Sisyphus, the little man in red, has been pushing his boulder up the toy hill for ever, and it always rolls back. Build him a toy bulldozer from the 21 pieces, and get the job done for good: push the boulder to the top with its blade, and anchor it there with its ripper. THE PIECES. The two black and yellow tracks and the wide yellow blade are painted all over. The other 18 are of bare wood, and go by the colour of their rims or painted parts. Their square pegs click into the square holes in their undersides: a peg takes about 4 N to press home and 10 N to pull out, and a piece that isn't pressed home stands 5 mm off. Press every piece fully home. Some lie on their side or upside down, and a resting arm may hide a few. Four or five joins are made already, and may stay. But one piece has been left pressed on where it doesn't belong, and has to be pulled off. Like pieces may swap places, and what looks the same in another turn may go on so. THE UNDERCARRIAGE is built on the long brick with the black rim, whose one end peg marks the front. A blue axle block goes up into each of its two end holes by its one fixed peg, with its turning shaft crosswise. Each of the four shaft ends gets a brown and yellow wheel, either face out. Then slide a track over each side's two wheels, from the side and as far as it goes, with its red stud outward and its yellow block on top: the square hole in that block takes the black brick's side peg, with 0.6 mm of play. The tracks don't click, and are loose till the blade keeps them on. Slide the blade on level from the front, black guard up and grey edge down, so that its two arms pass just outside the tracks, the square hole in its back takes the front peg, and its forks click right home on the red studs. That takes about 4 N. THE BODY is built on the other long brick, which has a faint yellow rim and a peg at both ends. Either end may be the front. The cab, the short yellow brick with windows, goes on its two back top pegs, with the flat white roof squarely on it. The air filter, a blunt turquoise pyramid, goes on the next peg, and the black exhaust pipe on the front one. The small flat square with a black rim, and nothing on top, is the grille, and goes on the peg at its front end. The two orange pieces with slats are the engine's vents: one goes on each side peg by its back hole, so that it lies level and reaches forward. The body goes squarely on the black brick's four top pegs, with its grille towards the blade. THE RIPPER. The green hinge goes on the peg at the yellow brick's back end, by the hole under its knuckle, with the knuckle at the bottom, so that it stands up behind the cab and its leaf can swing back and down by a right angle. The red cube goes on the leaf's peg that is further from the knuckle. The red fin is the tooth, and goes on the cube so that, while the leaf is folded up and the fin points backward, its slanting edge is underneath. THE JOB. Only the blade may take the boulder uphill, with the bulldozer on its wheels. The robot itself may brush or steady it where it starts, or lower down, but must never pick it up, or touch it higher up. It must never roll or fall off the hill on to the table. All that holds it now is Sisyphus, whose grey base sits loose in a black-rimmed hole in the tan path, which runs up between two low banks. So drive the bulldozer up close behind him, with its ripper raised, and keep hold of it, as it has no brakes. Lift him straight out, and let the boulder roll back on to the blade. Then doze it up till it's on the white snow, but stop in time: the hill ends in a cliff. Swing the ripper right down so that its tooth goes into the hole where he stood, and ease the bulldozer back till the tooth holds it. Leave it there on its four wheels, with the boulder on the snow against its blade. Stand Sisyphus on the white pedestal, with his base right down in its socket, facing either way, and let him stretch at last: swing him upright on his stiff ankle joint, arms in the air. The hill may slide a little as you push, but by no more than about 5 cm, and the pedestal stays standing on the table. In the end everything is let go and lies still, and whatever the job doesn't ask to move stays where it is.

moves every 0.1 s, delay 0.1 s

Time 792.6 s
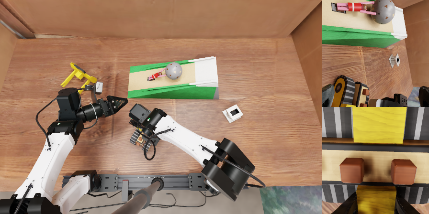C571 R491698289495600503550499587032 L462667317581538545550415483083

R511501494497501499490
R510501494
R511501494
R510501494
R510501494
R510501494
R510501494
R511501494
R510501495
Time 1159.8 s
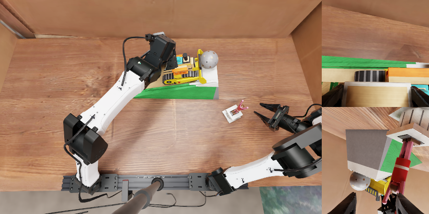C571 R599681315435543563444529423036 L503659362524568569595469498063

R515478506519495478500
R515476506520495477500
R514474506520495476500
R514474505520495476500
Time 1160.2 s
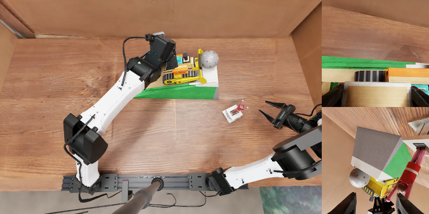C571 R604678316440544567454549426036 L503659362524568569595469498063

R502467508520493477500
R490461511520490479500
R477457513519489482500
R468457514519487484500
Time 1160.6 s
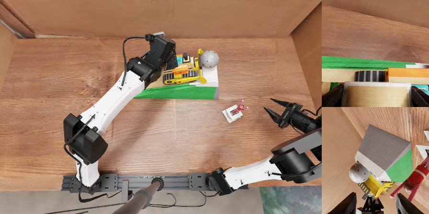C571 R605672317444544570468567433036 L503659362524568569595469498063

R465462512516488488500
R463465509515488490500
R460466507515488491500
R461469506514489492500
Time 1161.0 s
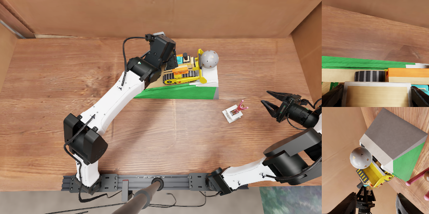C571 R596662321441541569484578440036 L503659363524568569595469498063

R459469503514489492500
R457470501514489493500
R460473500513489494500
R459472498514489494500
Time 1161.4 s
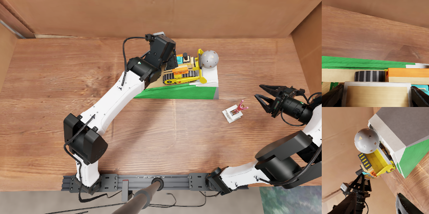C571 R586653323436538567497585448036 L503659363524568569595468498063

R458471496515489494500
R460472496514489494500
R458471494515489494500
R458472492515488494500
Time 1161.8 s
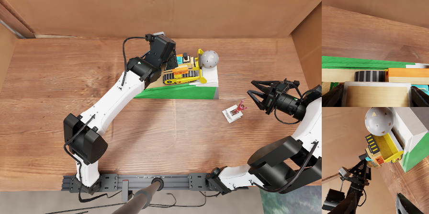C571 R575646323431535564507591458036 L503659363524568569595468498063

R460474491514489495500
R460474490516489495500
R462475489516490495500
R463477488515490496500
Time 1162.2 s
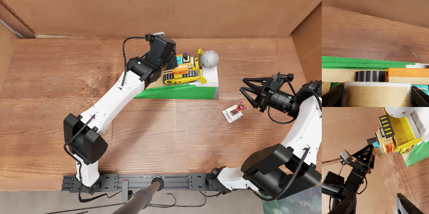C571 R565638321427532560517594471036 L503659363524568569595468498063

R472483490511492497500
R475487490509493498500
R477489490508494499500
R477489489508494499500
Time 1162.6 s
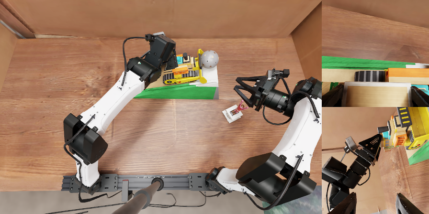C571 R558633319424529558522596481036 L503659363524568569595468498063

R479489489508494499500
R482491490506495500500
R483492491505495500500
R484493491505495500500
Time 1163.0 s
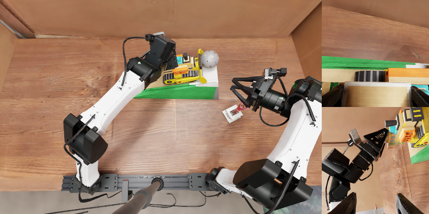C571 R554631318422528557525596487036 L503659363524568569595468498063

R483493491505495500500
R484493491505495500500
R486494492504495501500
R489496493503496501500
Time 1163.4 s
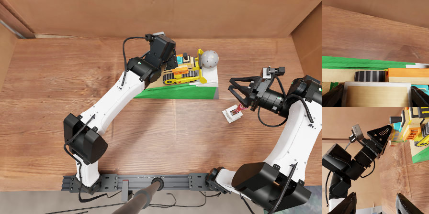C571 R551629317421527556527596491036 L503659363524568569595468498063

R490497493503497501500
R490497493502497501500
R493497495502497501500
R494498496502497501500
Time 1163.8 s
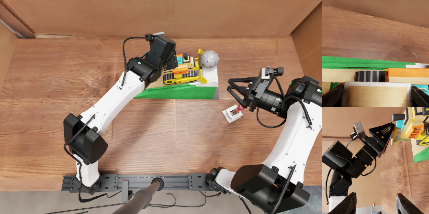C571 R550629316421526555527596492036 L503659363524568569595468498063

R495499496501498501500
R495499496501498501500
R496499497
R497499498
